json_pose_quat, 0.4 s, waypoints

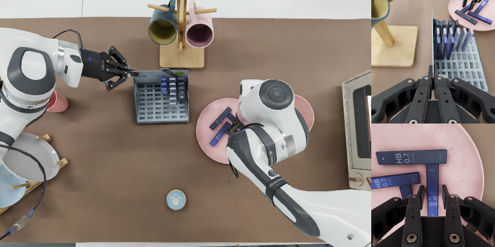R 540 -184 21, -5 3 -100, 70 -72 -5, 32. L 681 155 130, 1 -77 -63, -100 -1 0, 3. Camera 439 -1 854, 12 0 -99, -1 -100 0
{"right": {"position": [0.540, -0.184, 0.021], "rotation": [0.022, -0.926, -0.376, 0.017], "gripper": 0.032}, "left": {"position": [0.681, 0.155, 0.130], "rotation": [0.301, 0.642, -0.636, 0.304], "gripper": 0.003}}

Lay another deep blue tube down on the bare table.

{"right": {"position": [0.536, -0.188, 0.019], "rotation": [0.017, -0.927, -0.375, 0.017], "gripper": 0.031}, "left": {"position": [0.682, 0.160, 0.126], "rotation": [0.300, 0.644, -0.639, 0.297], "gripper": 0.000}}
